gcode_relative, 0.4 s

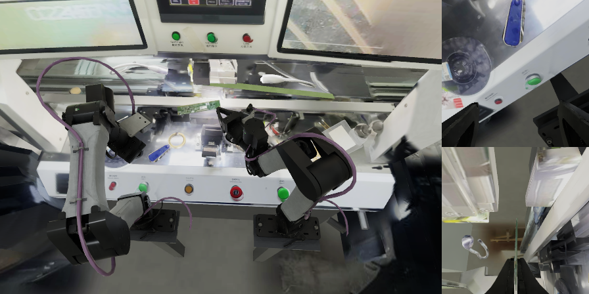R 334 3 181, 78 62 -5, -2 -5 -100, 2. L 173 261 196, 23 -3 -97, -57 -81 -11, 63. Camera -178 -31 857, 48 3 -87, 5 -100 -1

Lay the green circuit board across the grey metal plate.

T1 G91 G1 X-11.1 Y18.1 Z8.6 A-1.1 B-3.2 C7.2 S0.0
T2 G91 G1 X18.5 Y-28.3 Z32.0 A1.3 B0.0 C-7.9 S63.8
